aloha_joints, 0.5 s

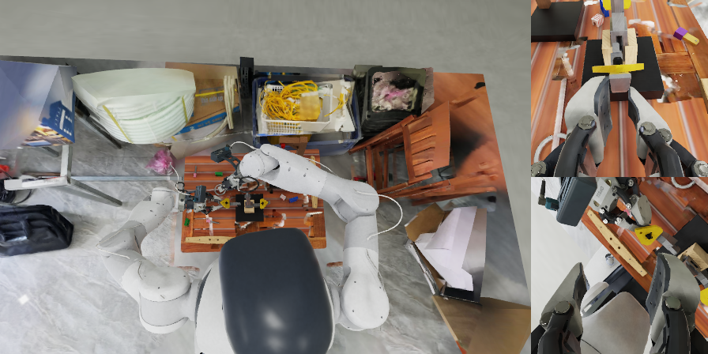R joints -14 -80 7 -83 17 29 64, 365 156 271, -11 55 -83, 58 -64 -50, 55. L joints 60 -44 -16 -57 92 -41 67, 335 194 103, 3 -98 -22, -100 -3 -1, 13. Camera 73 3 1325, 30 1 -95, 4 -100 0
[1.041, -0.759, -0.278, -0.998, 1.601, -0.717, 1.171, 0.10, -0.250, -1.389, 0.120, -1.445, 0.300, 0.515, 1.115, 0.43]

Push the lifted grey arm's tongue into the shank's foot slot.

[1.021, -0.790, -0.262, -0.977, 1.619, -0.745, 1.162, 0.00, -0.249, -1.389, 0.121, -1.445, 0.299, 0.513, 1.115, 0.44]
